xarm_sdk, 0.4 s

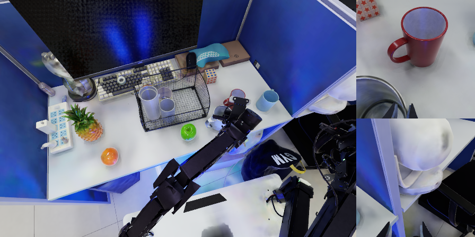R 160 -471 278, 65 -70 -31, -73 -68 1, 24. L 358 -201 118, 70 -37 -61, -46 -89 0, 9. Camera 67 120 773, 44 -11 -89, -24 -97 0
right.set_servo_cartesian([159.6, -471.5, 278.1, 178.9, -72.1, -46.1])
right.set_gripper_position(228)
left.set_servo_cartesian([357.8, -200.9, 118.2, -179.8, -52.5, -27.7])
left.set_gripper_position(91)

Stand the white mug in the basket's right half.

right.set_servo_cartesian([159.6, -471.5, 278.1, 179.0, -72.0, -46.2])
left.set_servo_cartesian([359.1, -202.8, 126.0, -180.9, -53.8, -26.8])
left.set_gripper_position(0)
